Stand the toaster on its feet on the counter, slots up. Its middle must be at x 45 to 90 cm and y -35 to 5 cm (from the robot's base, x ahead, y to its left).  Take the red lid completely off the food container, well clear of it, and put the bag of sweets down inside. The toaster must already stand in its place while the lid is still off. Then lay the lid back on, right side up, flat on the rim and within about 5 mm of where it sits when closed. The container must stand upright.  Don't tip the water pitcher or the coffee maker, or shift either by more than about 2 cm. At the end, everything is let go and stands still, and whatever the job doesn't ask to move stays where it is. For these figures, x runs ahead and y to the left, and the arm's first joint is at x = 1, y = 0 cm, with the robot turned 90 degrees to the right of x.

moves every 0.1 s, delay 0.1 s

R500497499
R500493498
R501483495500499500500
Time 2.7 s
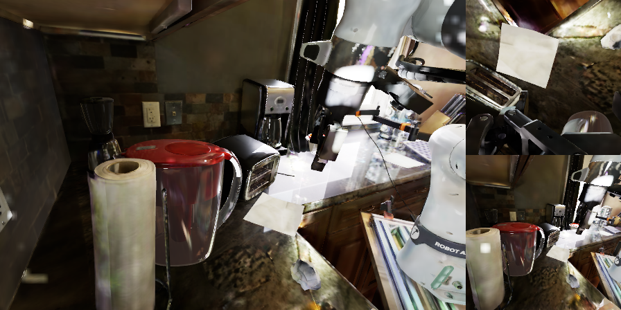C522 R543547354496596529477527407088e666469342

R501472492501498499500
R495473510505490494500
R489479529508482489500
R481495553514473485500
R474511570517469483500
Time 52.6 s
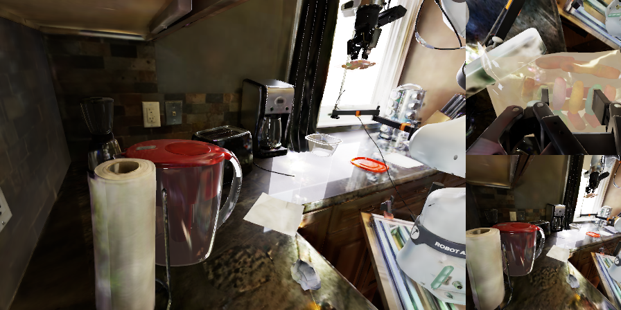C522 R617498468495597478511479403048e677490405

R558496579502531496490
R552511575502531497490
R547523572502530498490
R535538568502531498490
R525550565502532499490
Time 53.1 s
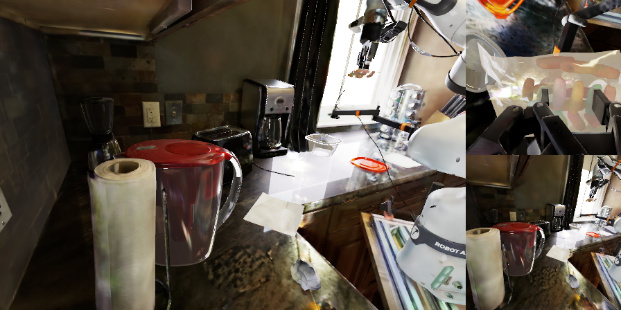C522 R636507493491597477479475405048e672492411

R511561560502533500490
R501569556502533501490
R492575551502532501490e521527507
R486579546502532500490e521526504
R483578540502532500490
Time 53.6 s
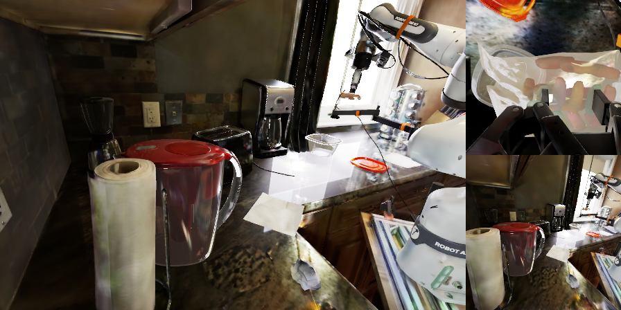C522 R638534511482596479450473418048e676502417

R480575534502532500490
R480566529503529500490
R482559527503527500490
R487546525503524499490
R491537523504521498490
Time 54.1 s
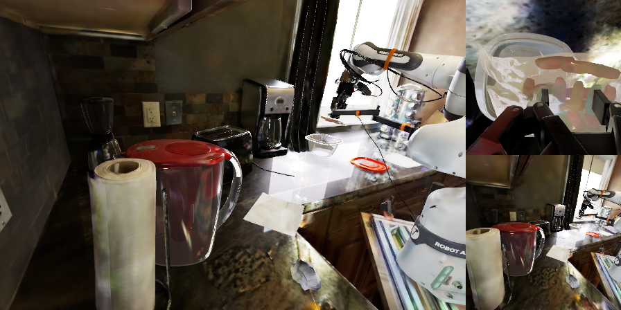C522 R628564521475595483428470437048e681512419

R496523520504517498490
R500513518504513498490
R504503516505510498490
R507497516505508497490
R508494515505507497490
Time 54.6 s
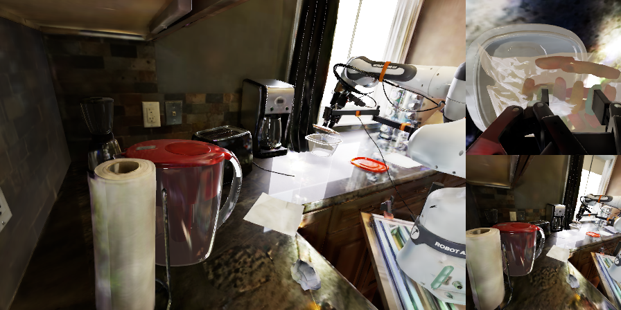C522 R624574523472595485422468446048e683517420

R508493514505507497490
R508493514505507497490
R508493514505507497490
R508494510504505497490
R506494506502503498490
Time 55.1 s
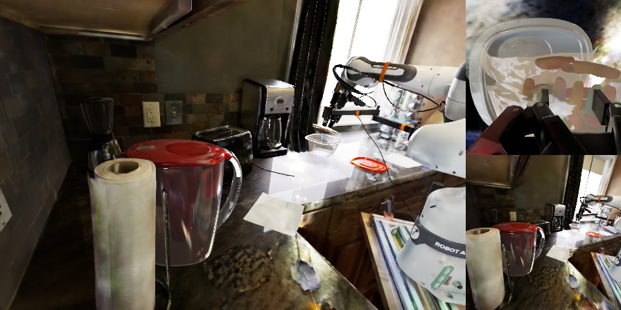C522 R625574526472595489419471449048e683517420

R504495502
R502496501
R501498500
hold
hold
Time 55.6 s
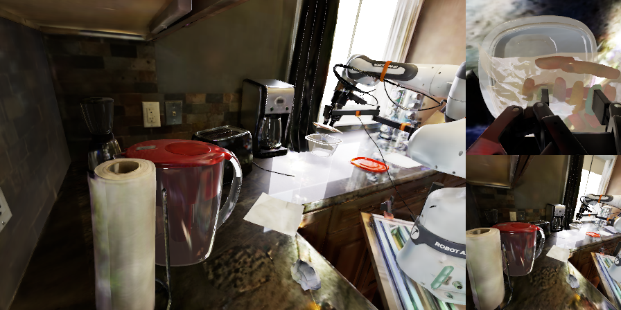C522 R626572527474596491418473450048e683516420

hold
R500502499
R500502500
hold
hold
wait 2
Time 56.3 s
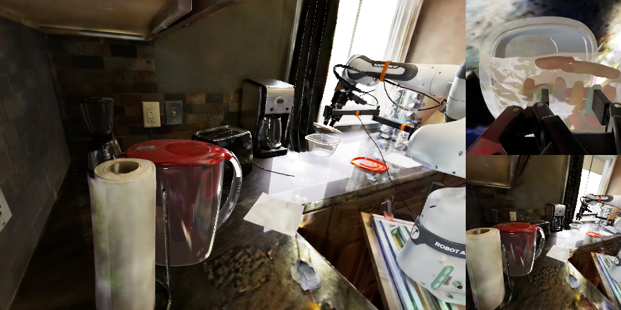C522 R626573527474596491417473451048e683515420

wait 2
R495507499e496493500
R492522498500499499490e489478497
R497536499500501498490e482463493
R507535499501502496490e480458491
R512520499501501495490e484465491
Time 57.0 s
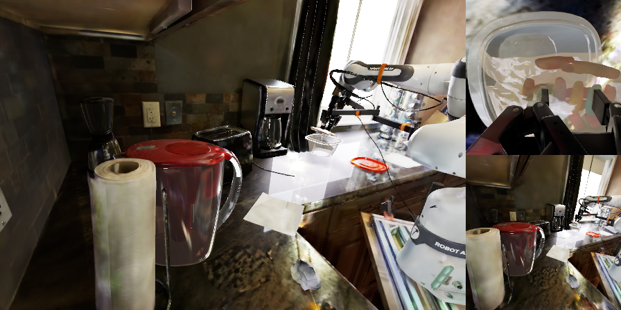C522 R624580527472596490417471452048e681513420

R511504497502500496490
R505496496501499497490
R500497496
R498500495
R496503495
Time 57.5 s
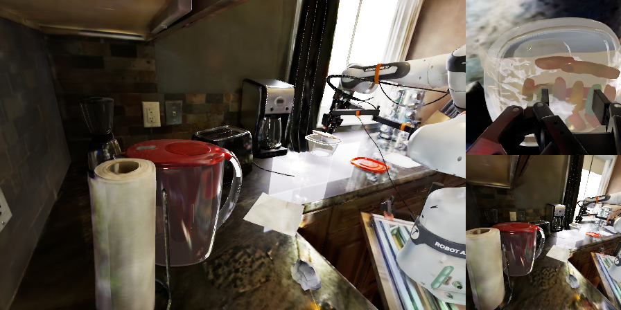C522 R628583527477597492415476453048e678505418

R496503496
R497502498
hold
hold
hold
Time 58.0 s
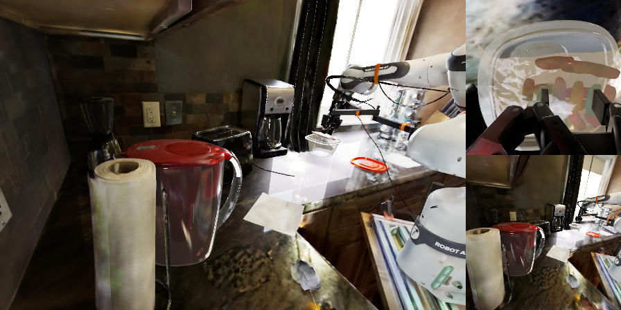C522 R627584526476597491416475452048e677505418

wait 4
R500502500
R500504500
R500511500
R499517500
R498524500
R497528500
R495530501
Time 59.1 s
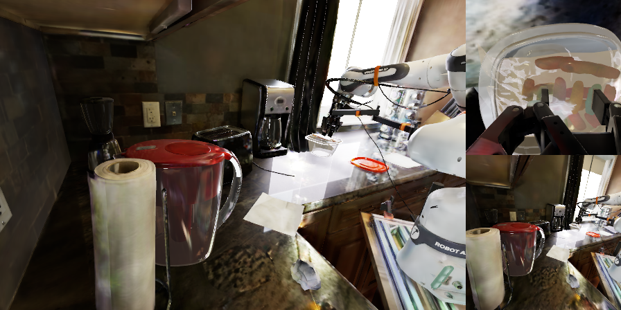C522 R627587526477597491415476452048e678505418

R494531502
R494528503
R495525503
R495519504
R496515504
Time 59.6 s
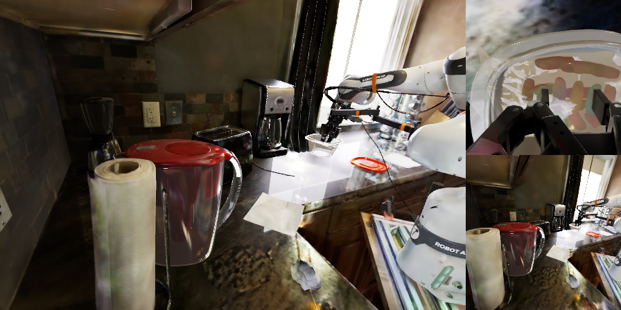C522 R627595525477597490416475453048e678507419

R496511504
R496508504
R496507504
R496507505
R496507505
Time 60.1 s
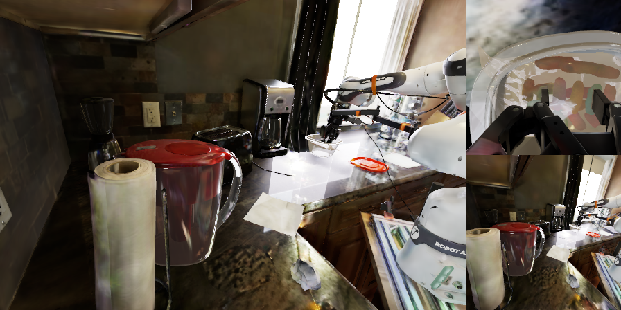C522 R627597525477597491416475453048e679508419

R495506504
R495504503
R496501503
R498498503
R500497502
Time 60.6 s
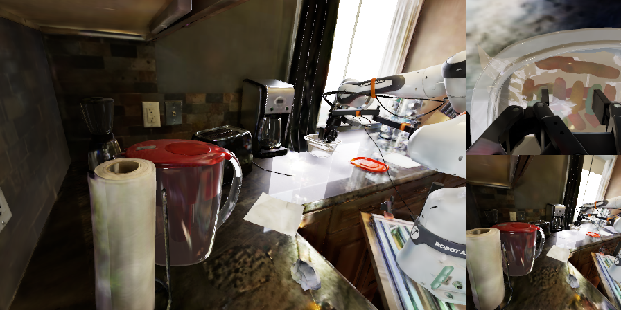C522 R626600526477597491416475451048e679510420

R501497501
R502498500
R501499499
R501499498
R501500498
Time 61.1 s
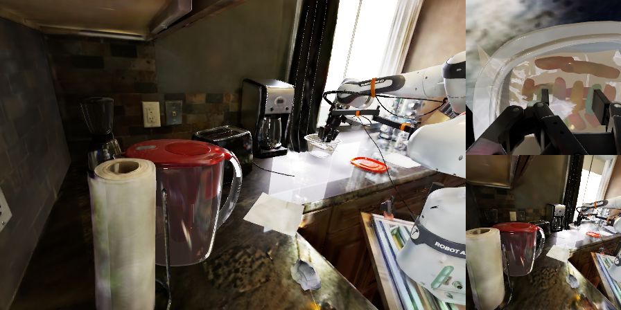C522 R626599527476597492416475452048e679510420

R501500498
R501500498
R501500498
R501500498
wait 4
R500499500500500500514
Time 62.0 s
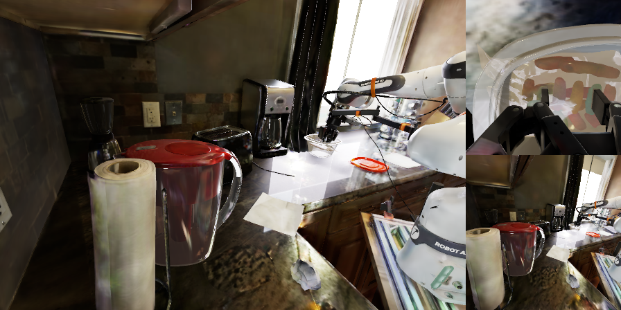C522 R626599526476597491416475452048e679510420

R500499500500500500513
R500499500500500500513
R501500500500500500506
R501500500
hold
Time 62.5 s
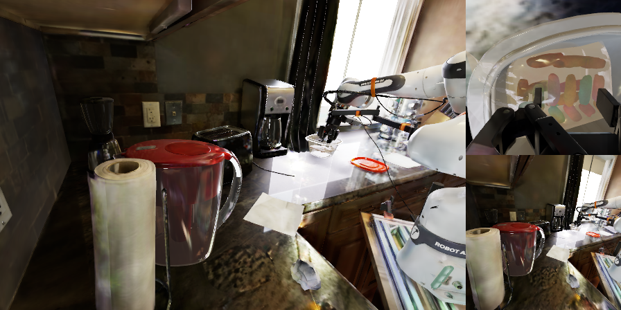C522 R626599526476597491416475452061e679510420

hold
hold
hold
hold
hold
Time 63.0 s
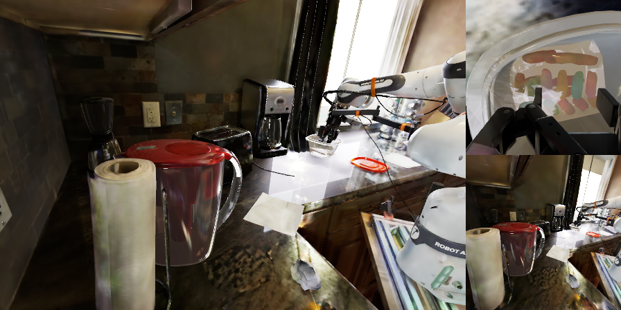C522 R626599526476597491416475452061e679510420

R500496499
R499491499
R499477499
R498463498
R498447497
R498437495
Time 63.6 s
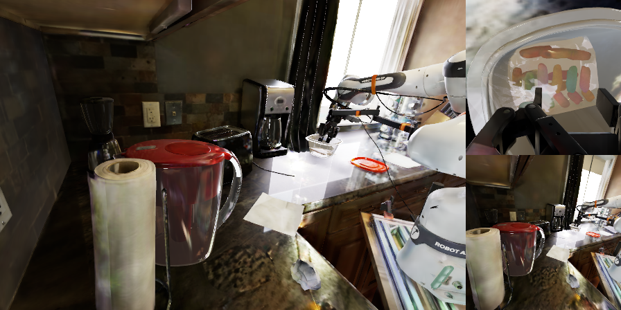C522 R625593527476597491416475452061e679509419

R521443488501500497495
R543454482502499494495
R568478475502499492491
R582497468502497492494
R588514464502496492490
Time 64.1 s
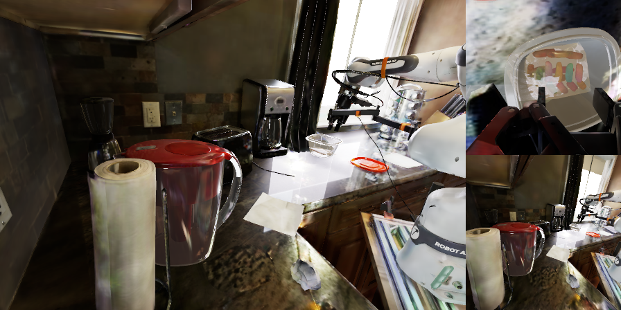C522 R637576524481598493415480452052e681501412

R588523463503495491494
R584527466505495491491
R579527469506495491495
R570526473506495491492
R563524476505495491500
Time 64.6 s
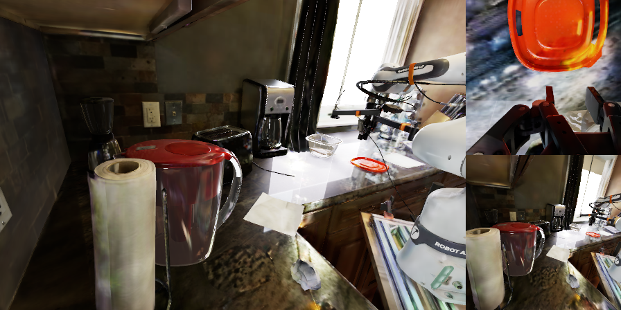C522 R671584513490599495414489451038e691498399

R551520480505495492495
R542517484504495493500
R529512489504495494500
R520508492503496495500
R510504495503496496500e491485493
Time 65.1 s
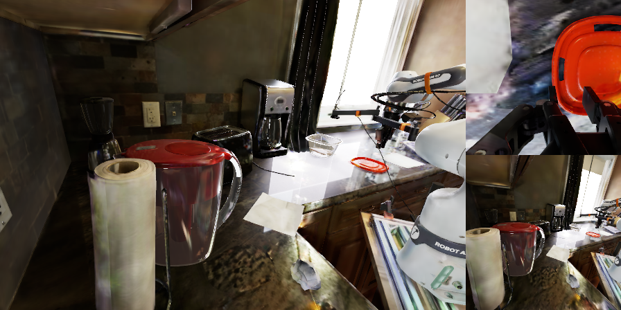C522 R689591506496600497414495449033e696498391

R505502497503497496500e490484495
R502500498503497497500
R501500498502497497500
R500500498502497498500
R500501498502497499500
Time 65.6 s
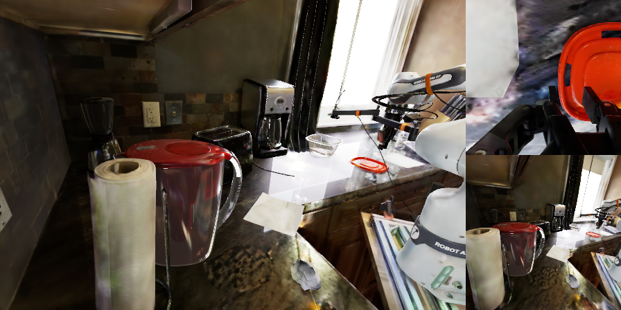C522 R691591506499600498415498448033e695496390

R499500498
R499500498
R499499498
hold
hold
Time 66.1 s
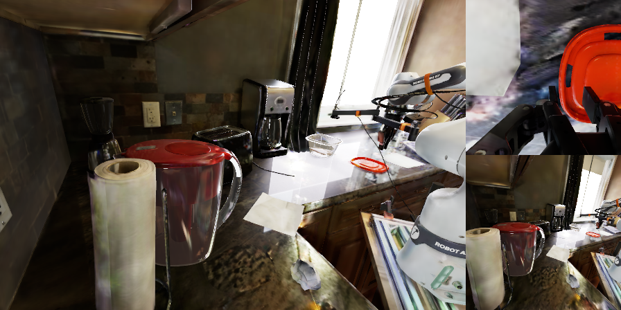C522 R691591505500600500416500446033e694494389

hold
hold
hold
hold
hold
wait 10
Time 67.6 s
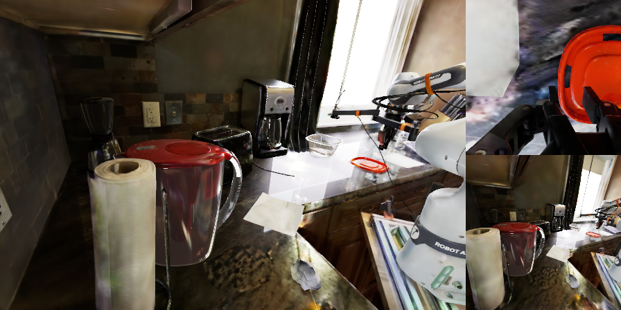C522 R691591505500600500416500446033e694494389

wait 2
R502499501
R502499501
R501503501
R500507501
R499519503
R498530505
R498540506
R497545507
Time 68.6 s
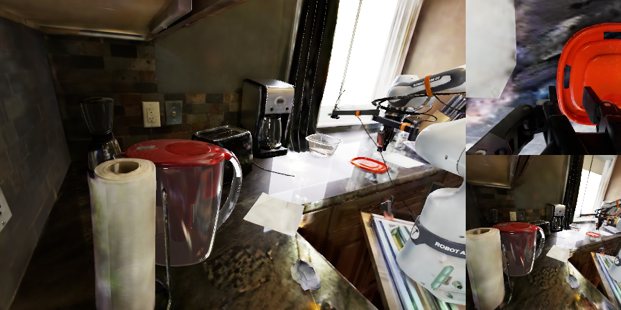C522 R690595505498600500416498446033e695496390

R498540506e500512516
R499532505e498509514
R501521504500501497500
R503513503500501496500
R503507503500501496500
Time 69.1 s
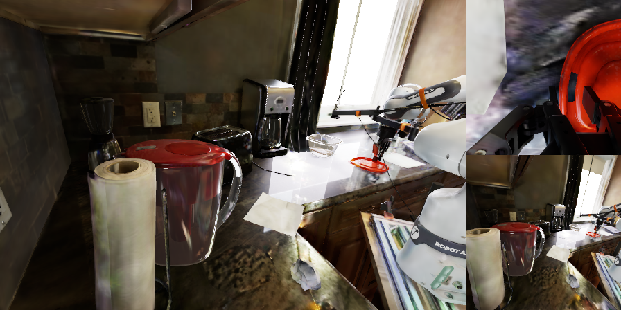C522 R689607506496600499417496445033e696501394

R504504503501501496500
R504504503501501496500
R504504503501501496500
R503504502500501496500
R502503501500501497500
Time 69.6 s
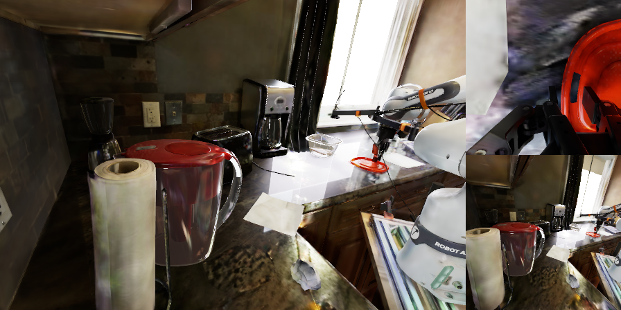C522 R689608507497600500417498445033e696501394

R501502501
hold
R502499500
R502499499
R502499499
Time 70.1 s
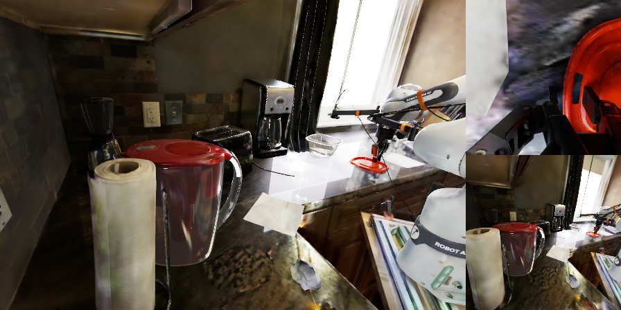C522 R689609507499600500416499445033e696501395

R502499499
R502499499
hold
hold
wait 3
R499499500500500500467
